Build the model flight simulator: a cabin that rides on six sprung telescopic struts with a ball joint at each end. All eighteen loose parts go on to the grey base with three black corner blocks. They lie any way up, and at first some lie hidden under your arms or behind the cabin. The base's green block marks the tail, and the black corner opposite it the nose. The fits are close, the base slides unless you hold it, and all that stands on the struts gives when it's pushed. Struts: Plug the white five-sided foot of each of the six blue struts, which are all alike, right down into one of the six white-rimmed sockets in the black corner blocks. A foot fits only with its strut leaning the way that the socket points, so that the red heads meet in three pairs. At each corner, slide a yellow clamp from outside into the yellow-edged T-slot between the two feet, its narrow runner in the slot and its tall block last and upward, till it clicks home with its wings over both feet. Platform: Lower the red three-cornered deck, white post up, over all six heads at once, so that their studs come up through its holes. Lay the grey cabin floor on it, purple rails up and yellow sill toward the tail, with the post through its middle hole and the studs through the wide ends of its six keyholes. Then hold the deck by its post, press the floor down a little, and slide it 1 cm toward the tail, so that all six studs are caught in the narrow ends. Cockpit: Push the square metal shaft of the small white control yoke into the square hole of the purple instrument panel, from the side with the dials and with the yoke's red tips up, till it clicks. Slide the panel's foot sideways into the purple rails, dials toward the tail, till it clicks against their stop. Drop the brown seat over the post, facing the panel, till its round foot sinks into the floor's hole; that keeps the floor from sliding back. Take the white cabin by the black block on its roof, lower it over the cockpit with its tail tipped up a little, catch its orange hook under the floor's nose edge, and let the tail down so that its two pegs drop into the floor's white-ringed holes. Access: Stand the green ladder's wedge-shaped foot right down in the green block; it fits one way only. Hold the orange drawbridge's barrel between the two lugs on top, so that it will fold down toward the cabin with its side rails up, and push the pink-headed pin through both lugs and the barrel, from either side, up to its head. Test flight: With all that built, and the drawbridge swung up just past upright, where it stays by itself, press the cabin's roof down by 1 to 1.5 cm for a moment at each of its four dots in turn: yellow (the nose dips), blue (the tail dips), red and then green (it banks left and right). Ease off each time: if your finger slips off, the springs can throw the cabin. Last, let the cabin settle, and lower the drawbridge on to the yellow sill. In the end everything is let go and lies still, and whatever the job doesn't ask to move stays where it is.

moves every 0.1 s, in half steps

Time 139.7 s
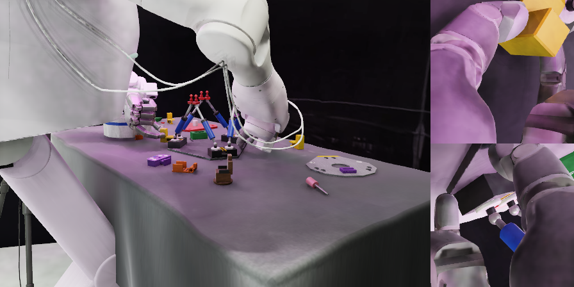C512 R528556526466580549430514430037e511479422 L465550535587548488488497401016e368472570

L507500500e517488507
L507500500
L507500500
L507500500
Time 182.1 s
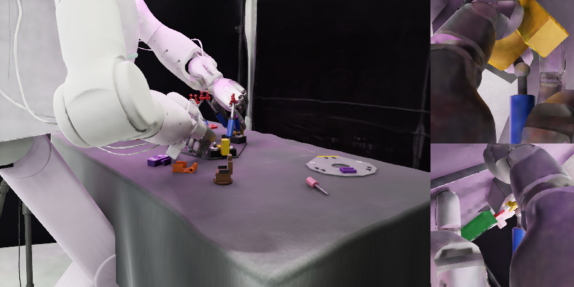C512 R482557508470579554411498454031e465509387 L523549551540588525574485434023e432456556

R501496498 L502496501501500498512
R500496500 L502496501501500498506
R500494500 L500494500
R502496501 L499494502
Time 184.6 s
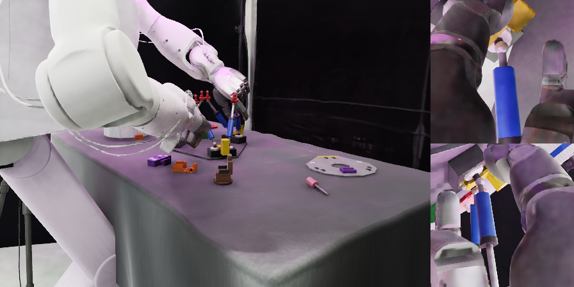C512 R477546497465572560414501449031e466500374 L524540553540588525574485435031e428452559

L486506559493476500500e471518522
L462514615488452500500e443530541
L433520660486436504500e419538550
L400524689486428508500e404540548
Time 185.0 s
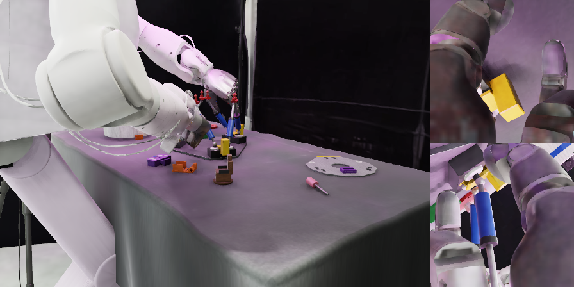C512 R477546497465572560414501449031e466500374 L513543580527591531593482469031e416458566

L372526696486426508500e397536541
L359522679489432507500e402528533
L371516640493446508500e419518519
L416508583497468505500e450508510
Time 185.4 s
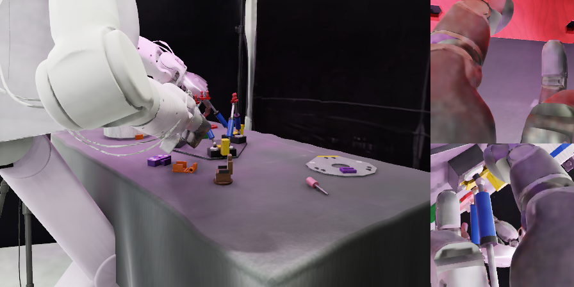C512 R477546497465572560414501449031e466500374 L487547614508594533598487514031e398463573

L468502530499488502500e482502503
L495500504
hold
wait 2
L501506503500500500508
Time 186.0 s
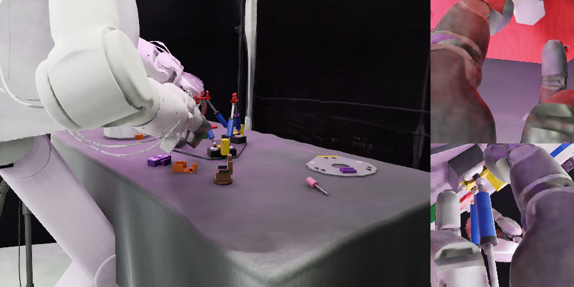C512 R477546497465572560414501449031e466500374 L484548616506594533598488517033e396464573

L501512503500500500508
L503512499
L502510501
L502510501
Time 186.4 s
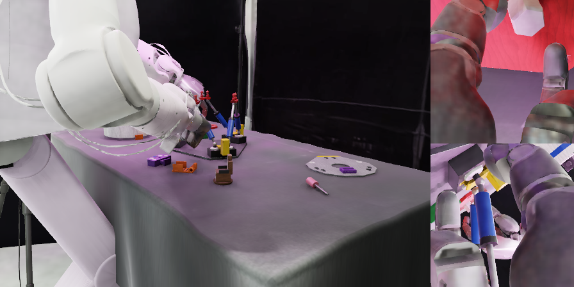C512 R477546497465572560414501449031e466500374 L484550617506594533598488517038e398465572

L502510501
L501508498500502500495
L501506498500502500495
L502508501
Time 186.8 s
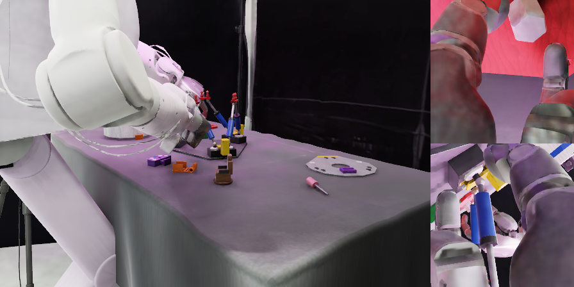C512 R477546497465572560414501449031e466500374 L485552617506594533598488517036e399466572

L500508500
L501508498
L503508499
L501508498
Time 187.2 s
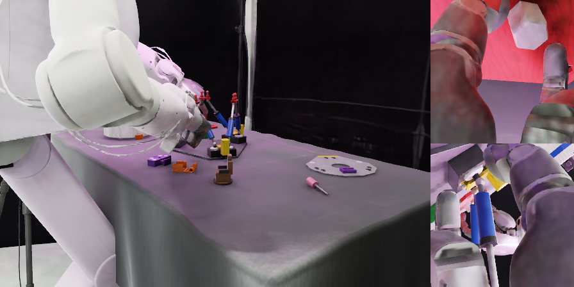C512 R477546497465572560414501449031e466500374 L485553617506594533598488517036e400467571

L501504498
L502504501500500500491
L502506501500500500491
L501506498
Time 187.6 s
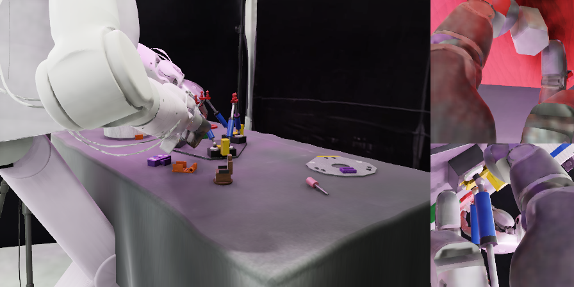C512 R477546497465572560414501449031e466500374 L485554617506594533598488517026e400468571

L501504498498500499491
L500504500498500499490
L500502500500500500481
L501500498500500500484
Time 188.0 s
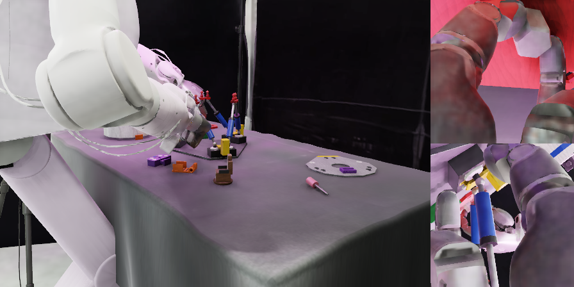C512 R477546497465572560414501449031e466500374 L485555617507594532598487517018e401468571

L501500498500500500485
L500500500500500500485
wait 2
L515492483498502499490e503498499
L553468441490506494490e506492501
L597430390481510489490e513484501
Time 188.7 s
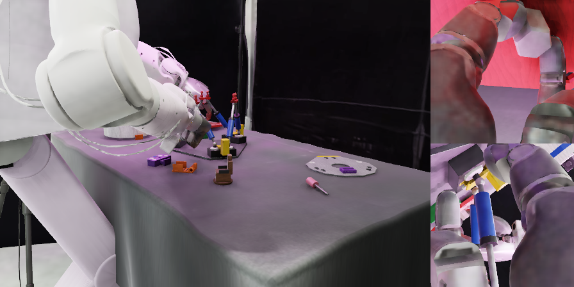C512 R477546497465572560414501449031e466500374 L493550607510596526598486515018e402467571

L624390345476516486490e518476501
L623354315476522486490e518472501
L603330303480528486490e516470500
L571324309485530486490e515470502
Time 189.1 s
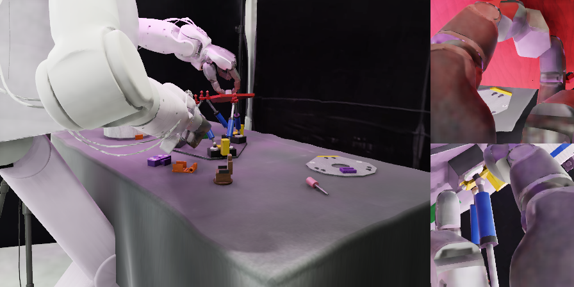C512 R477546497465572560414501449031e466500374 L517517567523597507597477500018e405461571

L536338333491528488490e512474500
L511374372496524491490e507480500
L502426427499514495490e504488500
L499474474e502496501
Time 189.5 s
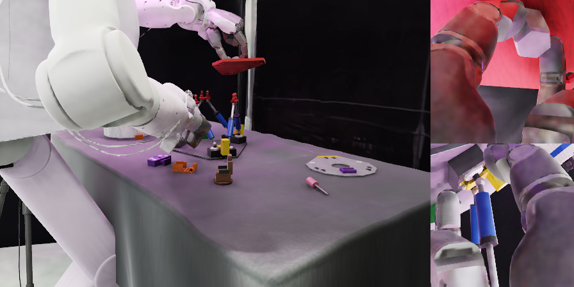C512 R477546497465572560414501449031e466500374 L520495543529596500595472486018e407458571

L499496497
hold
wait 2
L495508492503500502490e500500500
L474532473511498509490e495504501
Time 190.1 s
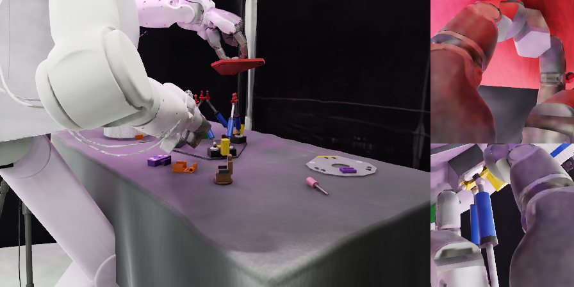C512 R477546497465572560414501449031e466500374 L518497541527596503595474486018e407458571

L451554453522498513490e489506503
L435564445529500515490e489508503
L429556447531500511490e489508503
L437542458526500506490e489506503
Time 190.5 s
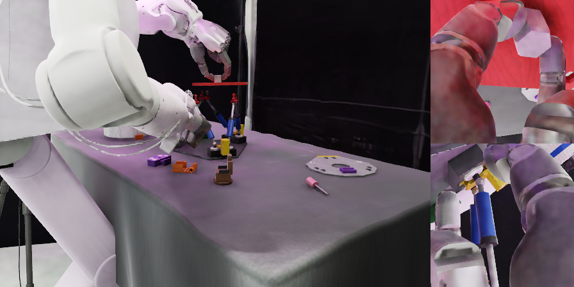C512 R477546497465572560414501449031e466500374 L504509530518596523597486482018e404459572

L460524477517500503490e493504500
L485508494506500501490e497502501
hold
hold
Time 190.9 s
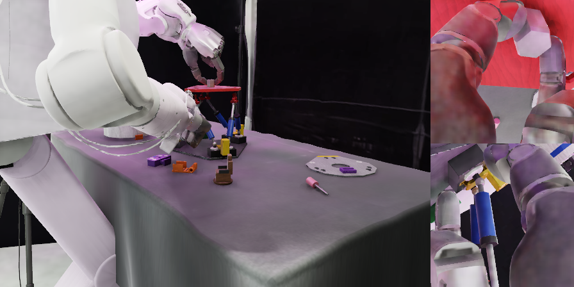C512 R477546497465572560414501449031e466500374 L501511528517595528598488482018e404460572

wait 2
L500504500
L500510500500502500490
L500510500
L500510500
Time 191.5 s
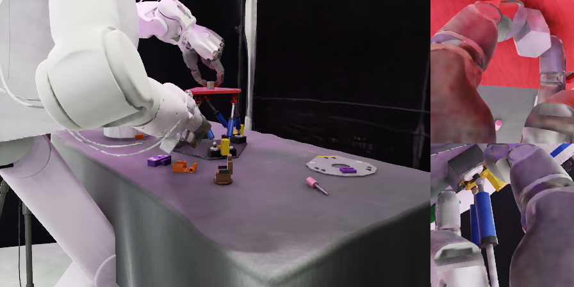C512 R477546497465572560414501449031e466500374 L501512528517595527597488481018e404460572

L500510500
L500508500
L500504500
L500506500e504490500
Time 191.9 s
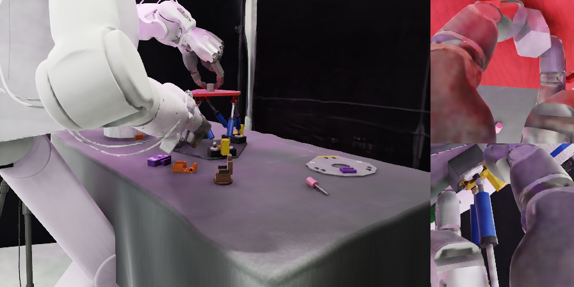C512 R477546497465572560414501449031e466500374 L501514528517595527597488481018e403460572

L502508501e504488500
L502506501
L501506498
L501506498
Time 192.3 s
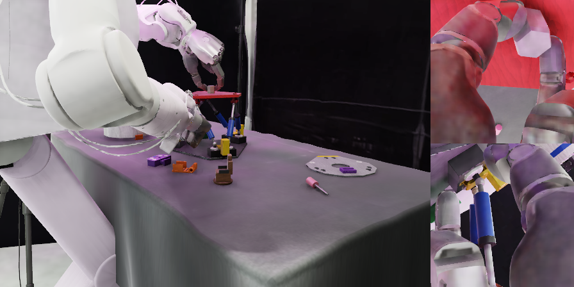C512 R477546497465572560414501449031e466500374 L501515528518595528597488481018e404459572

L498506499
L498506499
L500508500
L500510500
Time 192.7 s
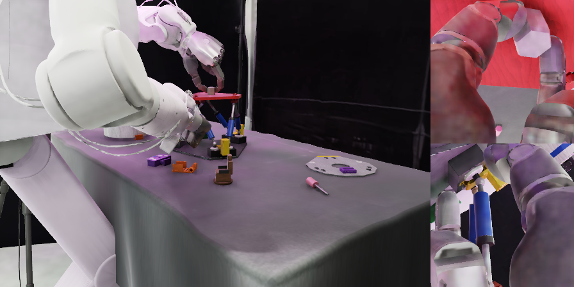C512 R477546497465572560414501449031e466500374 L501516528518594527597487481018e404460572

L500510500
L498510499
L497508501
L497504501e504490500
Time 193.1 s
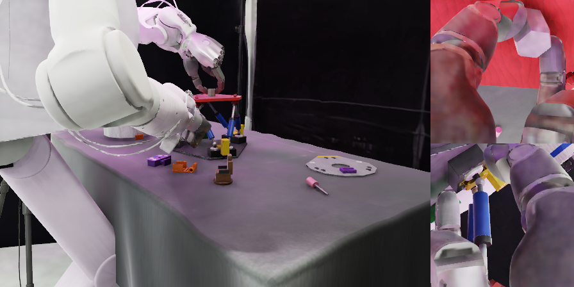C512 R477546497465572560414501449031e466500374 L501517528518594528597487481018e404460572

L498504499e504490500
hold
L497504501
hold
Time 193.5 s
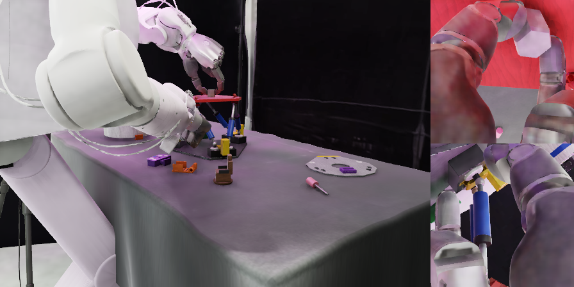C512 R477546497465572560414501449031e466500374 L501518528518594527597487481018e404459572

hold
hold
L500500500500500500514
L500500500500500500509
L500500500500500500517
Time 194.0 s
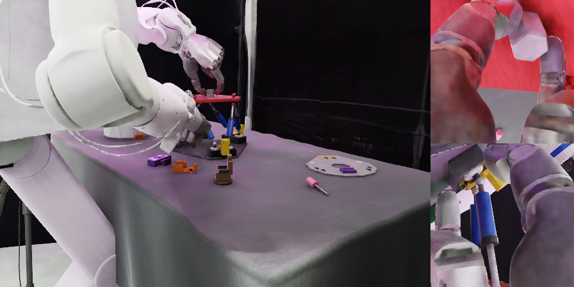C512 R477546497465572560414501449031e466500374 L501518528517595528597488481025e404459572

L501498498500500500512
L499494497500500500506
L499494497
hold
